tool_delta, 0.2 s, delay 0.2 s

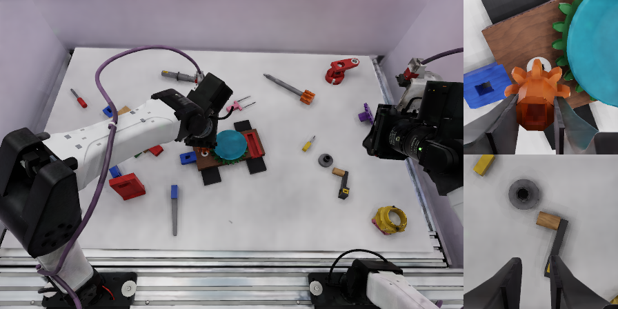R 323 487 289, 4 71 70, 100 0 -6, 18. L -55 616 354, 5 88 48, 100 0 -10, 22. Camera 704, 3 89 46, 100 -3 0

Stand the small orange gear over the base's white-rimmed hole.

R500500500500500500501 L496499509501500499478
